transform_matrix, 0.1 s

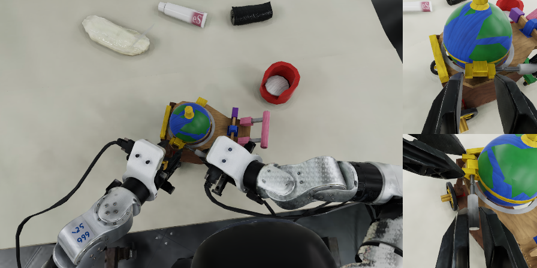R 261 19 150, 56 64 -53, 80 -59 13, 10. L 284 80 155, 73 -56 -38, -61 -79 1, 28. Camera 94 49 686, 37 -5 -93, -13 -99 0
right matrix: 0.227 0.799 0.557 0.261 0.497 -0.587 0.639 0.019 0.837 0.132 -0.531 0.150; gripper: 0.010
left matrix: 0.306 -0.607 0.733 0.284 -0.224 -0.794 -0.565 0.080 0.925 0.009 -0.379 0.155; gripper: 0.028

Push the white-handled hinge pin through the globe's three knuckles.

right matrix: 0.219 0.799 0.559 0.263 0.501 -0.584 0.638 0.021 0.837 0.140 -0.529 0.151; gripper: 0.000
left gripper: 0.000
